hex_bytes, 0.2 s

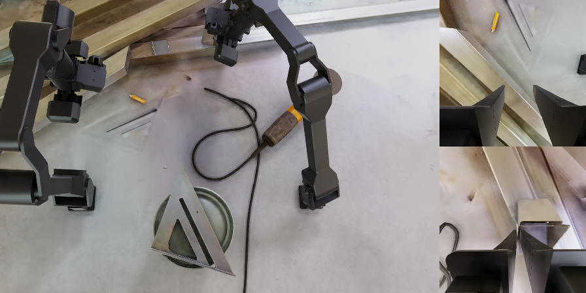R 97 902 556, -34 94 5, 17 1 99, 4. L -254 802 341, 0 100 3, -3 3 -100, 40. Camera 966, 10 96 26, 99 -11 0

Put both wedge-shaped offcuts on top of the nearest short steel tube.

8058007AB800800800C1780080080080080080088B
